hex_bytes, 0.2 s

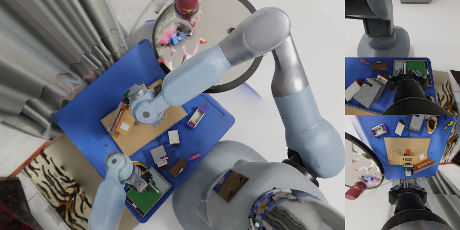R -151 997 254, -29 87 40, -80 0 -60, 18. L -84 1256 -134, 35 87 -34, -68 -1 -73, 24. Camera 1304, 0 99 15, 100 0 0

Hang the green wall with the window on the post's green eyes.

800800800800800800D338047F9874801808802C28
